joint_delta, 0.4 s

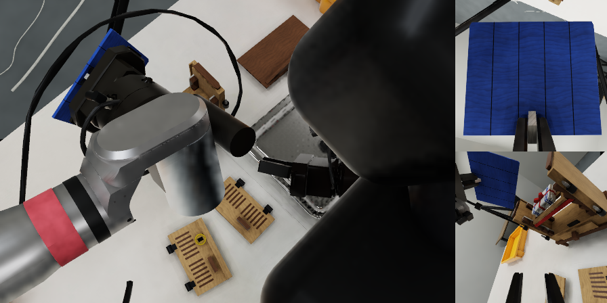R joints -46 -50 106 -129 73 77 70, 214 -43 203, 83 51 -23, 11 -54 -83, 20. L joints -104 60 -83 -132 22 92 147, 445 85 362, 78 -8 -62, -15 94 -31, 8. Camera 106 162 884, 24 -24 -94, -71 -71 0

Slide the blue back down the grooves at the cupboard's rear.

R500500500500500500500501 L392341405568527534557492
